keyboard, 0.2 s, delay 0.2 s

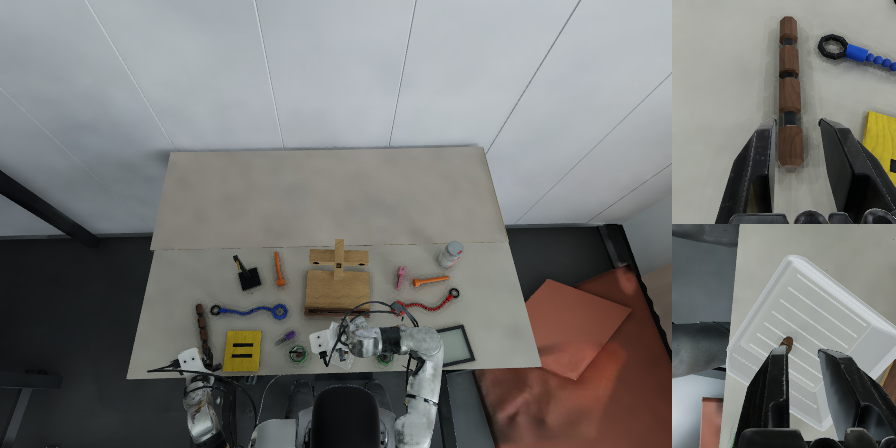R 16 1026 132, -20 98 -8, -21 3 98, 17. L -364 1052 127, -26 57 78, 95 -1 32, 22. Camera 1104, 1 90 44, 100 -1 0

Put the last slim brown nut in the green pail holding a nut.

R> d4 f3 s2 i1 e1 l2 L> x1
